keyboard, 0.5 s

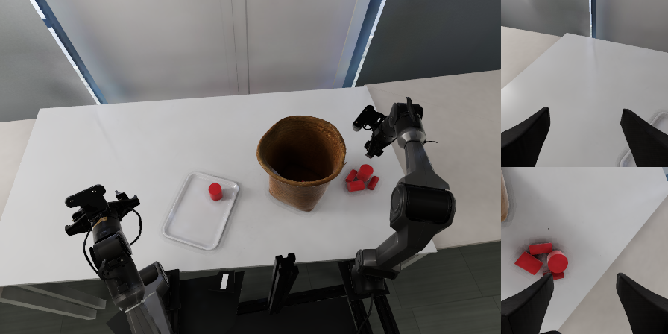R 380 775 572, 9 93 35, 61 -33 72, 72. L -392 692 330, -49 50 72, 85 10 51, 79. Camera 972, -2 85 53, 100 2 0

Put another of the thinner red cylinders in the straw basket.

R> d18 f54 s18 k9 q2 j2
